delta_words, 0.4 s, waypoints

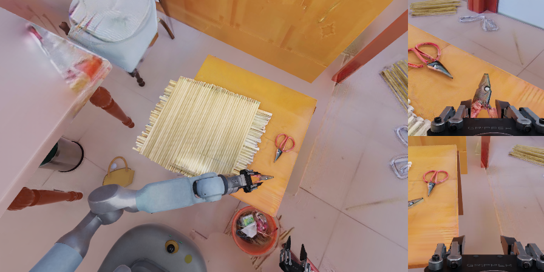R 331 804 -179, 41 62 67, 85 0 -52, 50. L 245 895 55, 76 63 14, 19 -1 -98, 34. Camera 958, 0 96 27, 100 0 0

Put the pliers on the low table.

R away 1 close 1 L right 30 down 15 near 25 tipaway 0 close 34
